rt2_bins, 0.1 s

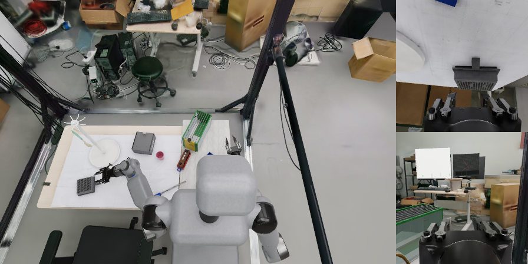R 496 -148 166, 97 24 -9, 24 -97 0, 40. L 250 690 71, -11 88 -46, -98 -16 -7, 41. Camera -105 30 1365, 47 1 -88, 1 -100 -1

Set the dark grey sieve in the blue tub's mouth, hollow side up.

0 128 128 128 128 128 128 138 126 122 125 125 132 133 140
